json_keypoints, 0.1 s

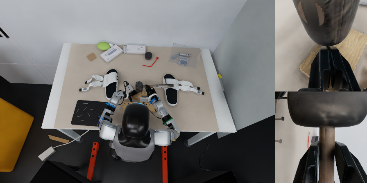R 383 -40 98, 84 53 -12, 10 5 99, 20. L 363 26 40, 49 -78 -39, -84 -54 1, 1. Camera -175 -16 1037, 48 3 -88, 10 -99 2
{"right": {"points": [282.4, -104.1, 112.0, 381.1, -41.5, 78.4, 385.2, -39.4, 117.8]}, "left": {"points": [304.4, 119.1, 86.6, 354.4, 20.0, 39.7, 371.9, 31.2, 39.4]}}

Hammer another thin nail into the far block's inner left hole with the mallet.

{"right": {"points": [282.0, -104.7, 111.0, 381.3, -42.0, 84.3, 383.7, -40.6, 104.1]}, "left": {"points": [304.8, 119.2, 87.6, 355.3, 20.6, 40.5, 372.2, 31.3, 40.3]}}
